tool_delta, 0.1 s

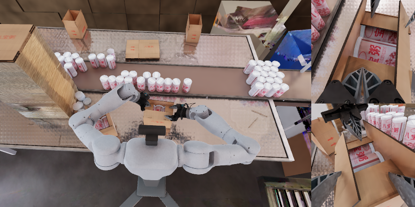R 105 1058 548, -81 49 32, 46 18 87, 82. L -29 1064 595, 57 82 6, 12 -1 -99, 0. Camera 1222, 1 86 50, 100 -2 0

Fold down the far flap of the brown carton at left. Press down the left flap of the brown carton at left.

R501502499499500500499 L500500500500500500500
